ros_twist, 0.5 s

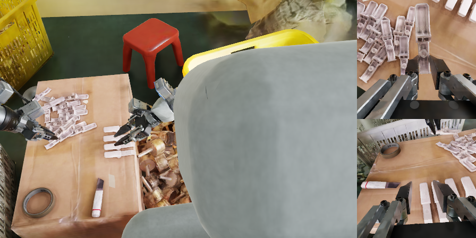R 466 199 90, -8 85 -53, 99 2 -12, 35. L 515 395 80, 23 -46 -86, -86 -52 4, 16. Camera -83 93 845, 62 -9 -78, -15 -99 0

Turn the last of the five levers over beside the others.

right_twist: {linear: {x: 0.006, y: -0.003, z: 0.145}, angular: {x: 0.60, y: 0.32, z: -0.09}}
right_gripper: {position: 0.036}
left_twist: {linear: {x: -0.031, y: -0.061, z: 0.152}, angular: {x: -0.67, y: -0.18, z: 0.10}}
left_gripper: {position: 0.000}
